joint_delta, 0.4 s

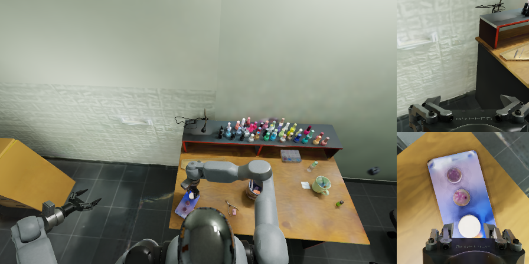R joints 14 82 -76 84 12 -26 -66, 381 85 28, -12 11 -99, 70 71 -1, 52. L joints 135 -39 -113 -91 -41 24 75, 307 589 284, 73 -39 -57, -47 -88 0, 102. Camera -69 2 1272, 62 2 -78, 0 -100 -3

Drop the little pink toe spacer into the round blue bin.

R552447506583496519469481
